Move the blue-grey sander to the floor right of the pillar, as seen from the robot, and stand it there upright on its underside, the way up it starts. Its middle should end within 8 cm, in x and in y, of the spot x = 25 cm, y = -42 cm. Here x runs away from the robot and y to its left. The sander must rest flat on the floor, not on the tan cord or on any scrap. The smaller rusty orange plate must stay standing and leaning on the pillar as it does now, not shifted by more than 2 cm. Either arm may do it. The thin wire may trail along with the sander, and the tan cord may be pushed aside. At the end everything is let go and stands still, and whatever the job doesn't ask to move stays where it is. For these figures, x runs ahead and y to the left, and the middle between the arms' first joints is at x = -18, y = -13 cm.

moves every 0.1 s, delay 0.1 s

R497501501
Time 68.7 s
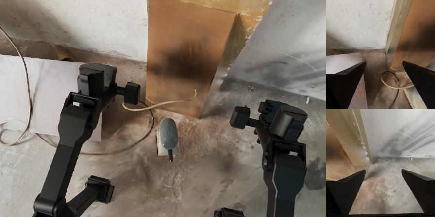C569 R576659310518563576597501476087 L465658337519562576597500476086

R487504503499497501500
R473509504498494502500
R460513505496492502500
R448517503495490502500
R441518500495488501500
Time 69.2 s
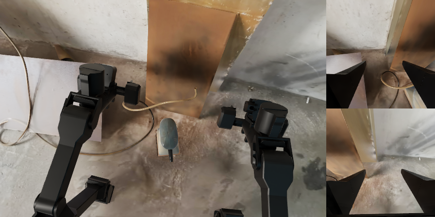C569 R561663311509567574599502486086 L465658337519562576597500476086

R434520495495486501500
R432521489495486500500
R432522482495486500500
R435521477495486499500
R439519473495486498500
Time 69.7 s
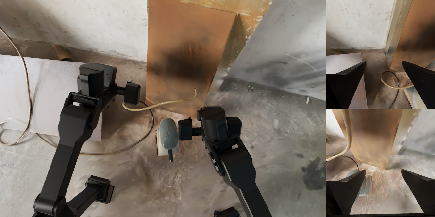C569 R531673306493572569600502508086 L465658337519562576597500476086

R446517471496487498500
R455515471498489498500
R465513474499491498500
R474509479499493498500
R485505487499496499500
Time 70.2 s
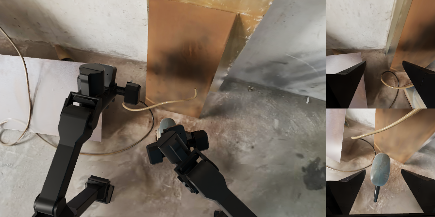C569 R506681292482576562596499529086 L465658337519562576597500476086

R494501495
hold
hold
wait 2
R501506503496502499500
R502510505493505499500
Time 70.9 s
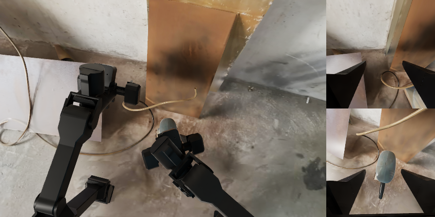C569 R505682291483577561596499529086 L465658337519562576597500476086

R502514506491506498500
R501508504494503499500
R501509504493504499500
R500511505490506498500
R500511504490506498500
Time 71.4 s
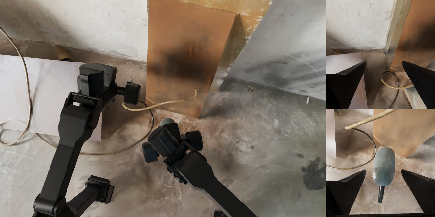C569 R506687294489585552598499521086 L465658337519562576597500476086

R500510504492505498500
R499510504493504499500
R499510504493504499500
R499508503494504499500
R500506502496503499500
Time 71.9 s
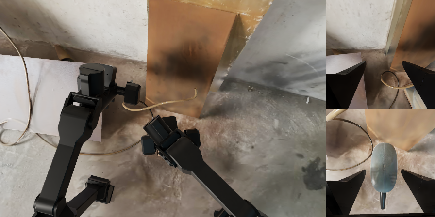C569 R506692296496591540599499513086 L465658337519562576597500476086

R500506502
R499506503
R499506503
R499506502
R499506502
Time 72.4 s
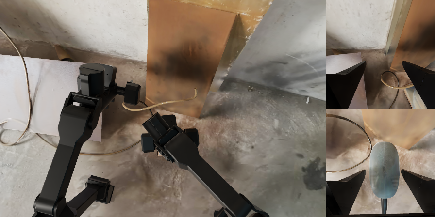C569 R506695297497592538599499510086 L465658337519562576597500476086

R500506502
R500505501
R500504501
R499504501
R499505502
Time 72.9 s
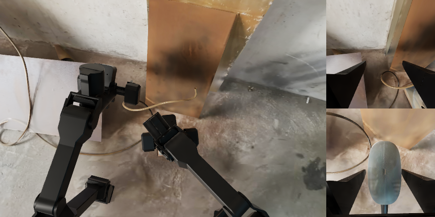C569 R506697298497592538600499510086 L465658337519562576597500476086

R499505501
R499505501
R500504502
R500505502
R500504501
